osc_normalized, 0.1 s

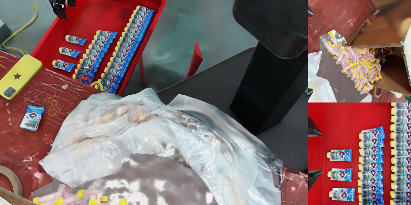R 269 -590 -18, 0 -1 -100, 83 55 -1, 55. L 259 424 255, 75 -32 -57, -39 -92 1, 105. Camera 528 246 802, -30 -39 -87, -79 61 0

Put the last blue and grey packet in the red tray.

[0.008, 0.002, 0.008, 0.003, -0.006, -0.002, -0.07, 0.000, 0.000, 0.000, 0.000, 0.000, 0.000, -1.00]
